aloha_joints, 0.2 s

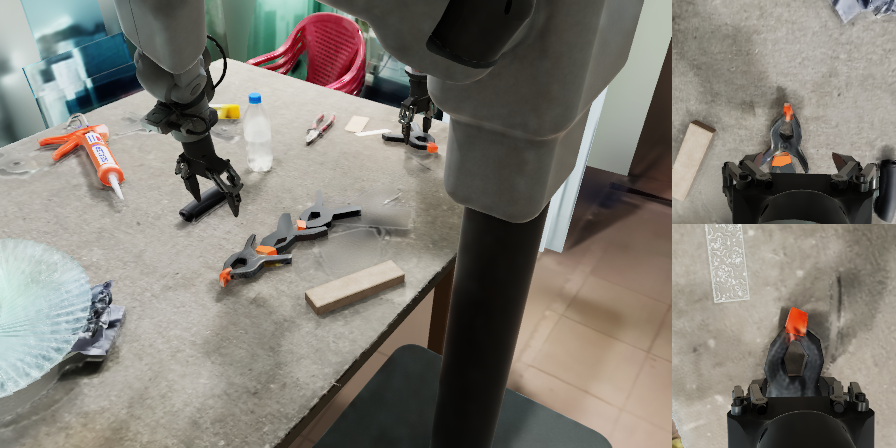R joints 44 43 -144 75 -27 30 -6, 415 -491 17, 0 0 -100, 32 95 0, 63. L joints 120 56 -51 -100 116 -15 -31, 440 205 163, 1 -18 -98, 100 5 0, 89. Camera -266 825 772, 48 -66 -58, -81 -58 0
[2.102, 0.977, -0.893, -1.741, 2.031, -0.264, -0.542, 1.00, 0.759, 0.745, -2.517, 1.312, -0.465, 0.522, -0.099, 0.71]

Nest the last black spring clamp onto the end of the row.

[2.102, 0.977, -0.893, -1.741, 2.031, -0.264, -0.542, 1.00, 0.783, 0.742, -2.526, 1.329, -0.465, 0.526, -0.107, 0.54]
